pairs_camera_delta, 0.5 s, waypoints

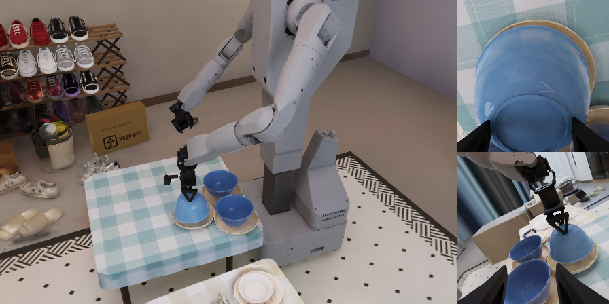R -209 -113 2054, 26 52 -81, -86 51 5, 44. L -174 187 1849, -1 83 55, -15 -55 82, 71. Base. Camera 1343, 0 -83 -56

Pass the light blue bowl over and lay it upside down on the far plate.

R: position x=+0 y=+0 z=+0 grip=+1 | L: position x=+3 y=+14 z=+15 rotation rx=-0.3 ry=-0.6 rz=+0.4 grip=-40
